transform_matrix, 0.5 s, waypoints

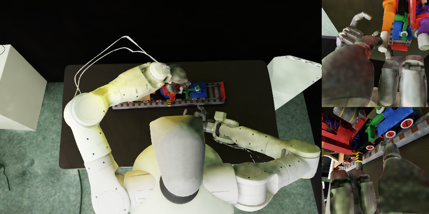R 388 -121 108, 94 27 -23, 25 -96 -9, 56, tips -38 -63 203, -34 -127 203, -15 -76 99, 4 -80 92, 22 -87 79. L 446 -58 235, -15 -11 -98, 60 -80 0, 13, tips -30 93 191, -30 114 191, -12 79 97, 5 80 91, 24 86 80. Camera 3 52 1301, 32 -1 -95, -7 -100 -1
right matrix: 0.245 0.252 0.936 0.388 -0.029 -0.963 0.267 -0.121 0.969 -0.093 -0.228 0.108; gripper: 0.056; thumb: -0.038 -0.063 0.203; index: -0.034 -0.127 0.203; middle: -0.015 -0.076 0.099; ring: 0.004 -0.080 0.092; little: 0.022 -0.087 0.079
left matrix: 0.787 0.599 -0.147 0.446 0.589 -0.801 -0.109 -0.058 -0.183 -0.001 -0.983 0.235; gripper: 0.013; thumb: -0.030 0.093 0.191; index: -0.030 0.114 0.191; middle: -0.012 0.079 0.097; ring: 0.005 0.080 0.091; little: 0.024 0.086 0.080

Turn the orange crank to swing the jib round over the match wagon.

right matrix: 0.245 0.252 0.936 0.388 -0.031 -0.963 0.267 -0.121 0.969 -0.094 -0.228 0.107; gripper: 0.058; thumb: -0.038 -0.064 0.203; index: -0.034 -0.126 0.203; middle: -0.015 -0.076 0.100
left matrix: 0.786 0.601 -0.145 0.427 0.591 -0.800 -0.109 -0.044 -0.182 0.000 -0.983 0.235; gripper: 0.000; thumb: -0.031 0.092 0.191
